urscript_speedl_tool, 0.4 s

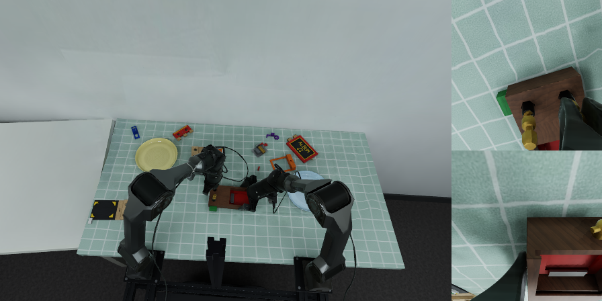R 95 1005 398, -50 87 4, -9 -1 -100, 86. L -23 954 431, -1 100 0, 41 1 91, 13. Camera 1025, 2 85 53, 100 -3 0

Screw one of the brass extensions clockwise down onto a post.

speedl(in_tool([0.000, 0.000, 0.000, 0.00, 0.00, 0.00]), a=5) # right
rq_move(51) # right
speedl(in_tool([0.000, 0.002, 0.000, -0.02, 0.02, 1.36]), a=5) # left
rq_move(228) # left
